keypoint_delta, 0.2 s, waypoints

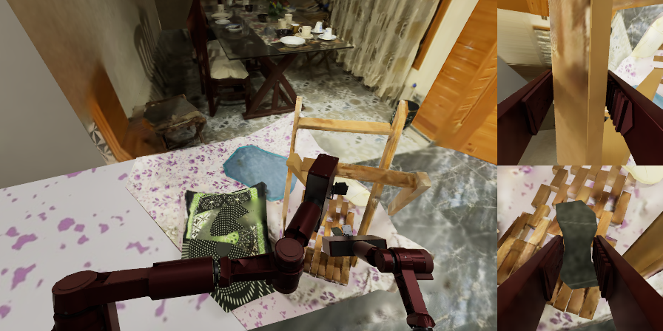R 307 771 410, 3 79 61, 100 -5 0, 24. L 212 449 441, 50 16 85, 0 98 -19, 39. Base. Camera 922, -1 70 71, 100 2 0

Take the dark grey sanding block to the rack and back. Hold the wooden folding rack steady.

R523475471520499501471500503 L500500500500489502500511498 B500500500
